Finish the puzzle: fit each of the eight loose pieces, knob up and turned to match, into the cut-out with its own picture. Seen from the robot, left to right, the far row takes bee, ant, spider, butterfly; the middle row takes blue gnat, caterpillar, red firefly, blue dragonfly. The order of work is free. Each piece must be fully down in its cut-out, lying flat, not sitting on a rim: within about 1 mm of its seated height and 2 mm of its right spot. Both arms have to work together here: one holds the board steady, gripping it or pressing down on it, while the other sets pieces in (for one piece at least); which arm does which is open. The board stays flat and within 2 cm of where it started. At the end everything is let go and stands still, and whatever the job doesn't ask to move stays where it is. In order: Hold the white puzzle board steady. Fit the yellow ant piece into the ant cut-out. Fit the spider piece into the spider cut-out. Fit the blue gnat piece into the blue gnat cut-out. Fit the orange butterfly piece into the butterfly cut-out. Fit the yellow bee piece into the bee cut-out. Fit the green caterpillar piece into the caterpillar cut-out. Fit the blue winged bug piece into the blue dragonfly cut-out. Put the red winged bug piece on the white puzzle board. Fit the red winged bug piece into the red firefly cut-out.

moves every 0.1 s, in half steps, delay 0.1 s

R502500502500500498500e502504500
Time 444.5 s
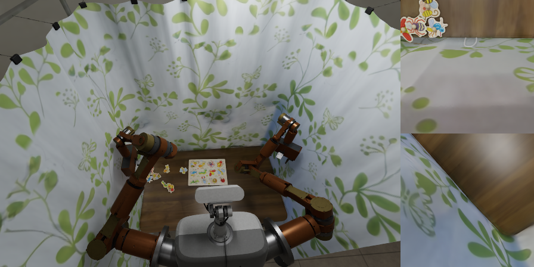C551 R617737390503600496421505561084e570733372 L400740374500600499509499400084e467630339

R507504509503500492500e502514494
R515506519503502482500e507524490
R520508529506502474500e511538487
R523510540510500469500e515548481
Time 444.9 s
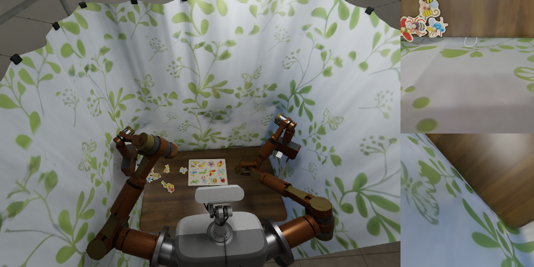C551 R619738393513599499423511562084e572736371 L400740374500600499509499400084e467630339

R521510549512498463500e518556475
R512510559515496459500e522562471
R498512566519492459500e524568466
R479518571523488461500e525570458
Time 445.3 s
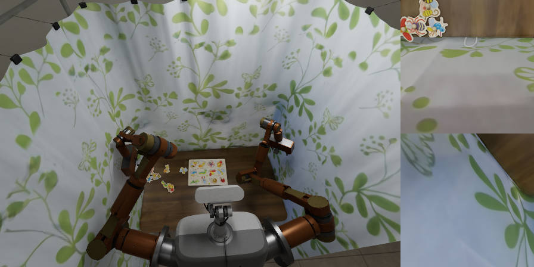C551 R623739407544589513428527564084e577750365 L400740374500600499509499400084e467630339

R457526573524482464500e527574452
R433536572526476468500e530574446
R406552564528472474500e530574438
R381570548525466482500e529570432
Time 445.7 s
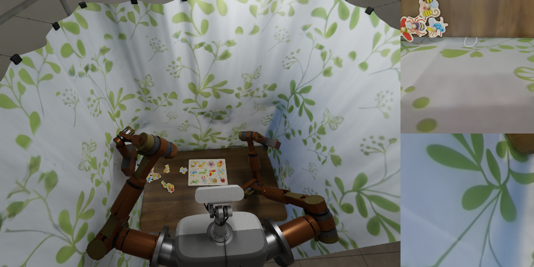C551 R612744422560572535426532560084e582763356 L400740374500600499509499400084e467630339

R360588529521462489500e529566428
R343604506518460499500e529562426
R333616479514458507500e527556424
R331626451507460511500e525550421
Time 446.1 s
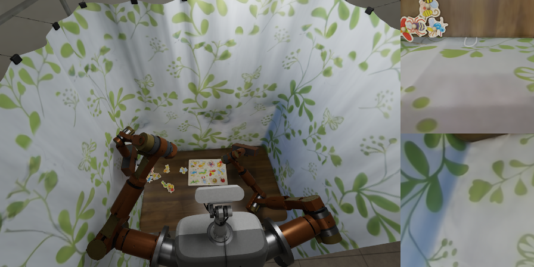C551 R576765427546560566411525539084e589778339 L400740374500600499509499400084e467630339

R335628425501462516500e523544423
R344624403497464520500e521538425
R361616389493468520500e519532429
R379604384489472519500e516526435
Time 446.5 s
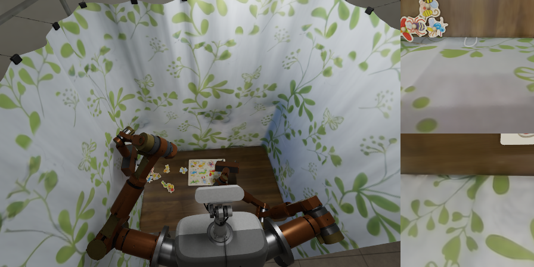C551 R545788411522564574402514516084e594786326 L400740374500600499509499400084e467630339

R399586387489478519500e514520443
R422566401489484515500e511514453
R445548422491488511500e506510466
R469526454493492508500e505506478
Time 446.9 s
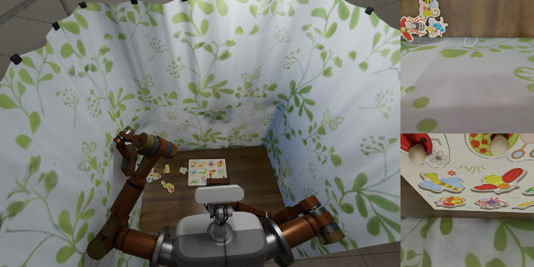C551 R525805390502570571400502500084e597790315 L400740374500600499509499400084e467630339

R487508481e501502490
R496502494
R498500496
R498502496
R498500496
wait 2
R496512498e500500496
R488532493e501502492
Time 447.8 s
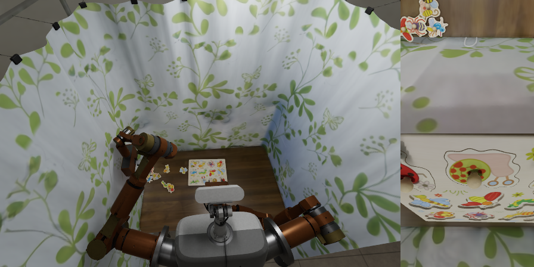C551 R523808386499572570400500498084e597791313 L400740374500600499509499400084e467630339

R488536493e502502494
R494518496e500500498
hold
hold
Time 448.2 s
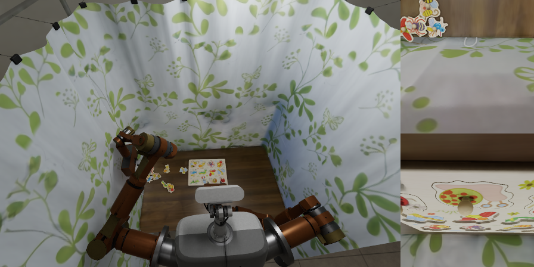C551 R521813385499572570400500498084e598791312 L400740374500600499509499400084e467630339

hold
hold
R500502500500500500481 L500500500500500500460
R500504500500500500481 L500500500500500500460
R500504500500500500494 L500500500500500500464e480474493
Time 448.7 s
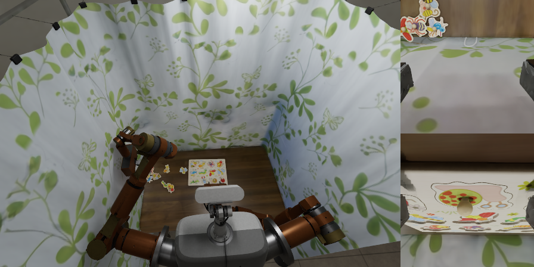C551 R521813385499572569400500498067e598791312 L400740374500600499509499400049e466629339

R500504500 L500500500500500500479e475466490
L500498500500500500493
R500504500
R500506500 Le475470490
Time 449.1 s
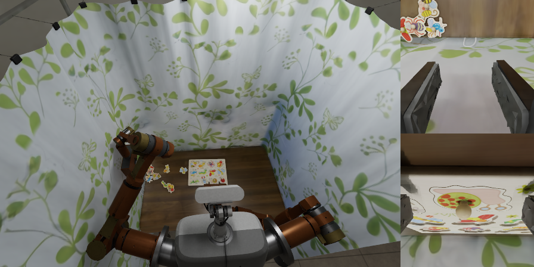C551 R521814385498572569400500498066e598791312 L400740373500600499509499400029e464627338

R500504500 Le467464488
R500504500
hold
R502504500
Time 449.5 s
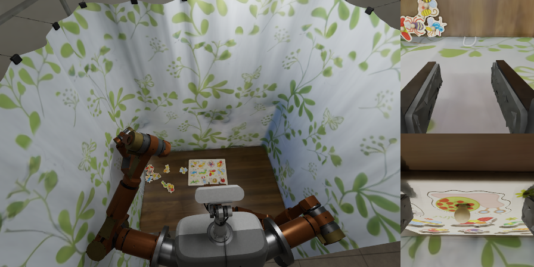C551 R521815385498572570400500498066e598791311 L400740373500600499509499400028e461623337

R500504500 Le471470490
R500500500
R500500500 L500500500
hold
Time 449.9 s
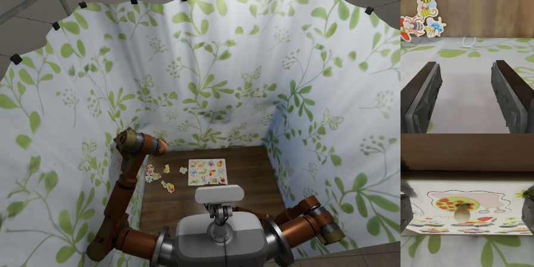C551 R521815385498571570400500497066e598791311 L400740373500600499509499400028e459621336

hold
R500502500
R500504498 Le496496498
R500506498
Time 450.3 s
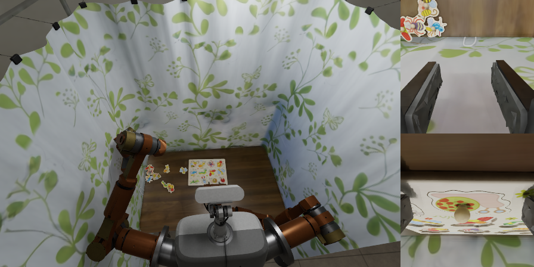C551 R521815385498571570400500497066e598791311 L400740373500600499509499400028e458620335

R500506500
R500504498
R500504498 Le490490497
Le490492497
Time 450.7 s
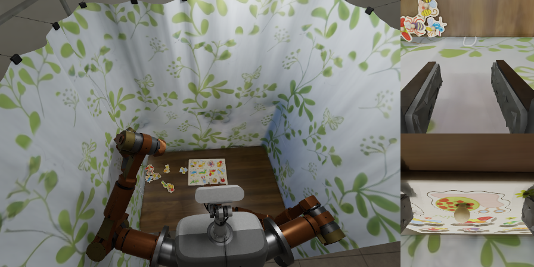C551 R520815385498571571400500497066e598791311 L400740373500600499509499400028e458620335

hold
hold
hold
L505516512e493506512
L523562544500496496500e479524545
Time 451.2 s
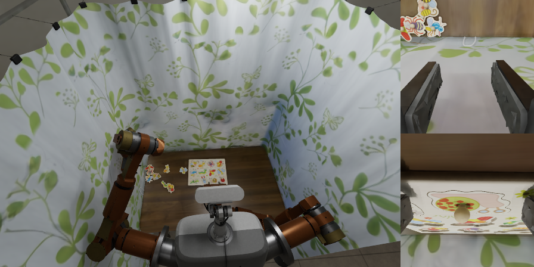C551 R520815385498571571400500497066e598791311 L400740374500600499509499400028e456620337

L549618575503490488500e458548583
L572664593505482480500e439572610
L586690600508470476500e422594621
L588692594508460474500e414610615
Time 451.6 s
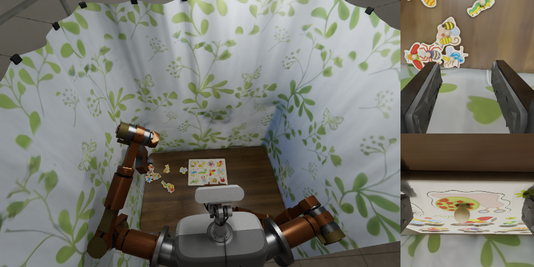C551 R520815385498571571400500497066e598791311 L413768392510599504519502402028e447631353

L577678583508452474500e409616600
L553650572505448478500e415608579
L528610554503454484500e430588554
L510564531503472492500e456554529
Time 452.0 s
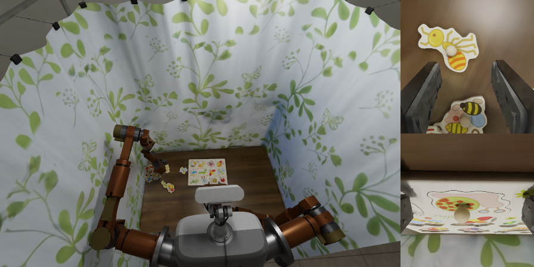C551 R520815385498571571400500497066e598791311 L428802410524596516552501415028e430653372

L499524510500490498500e483520511
L498506500
hold
hold
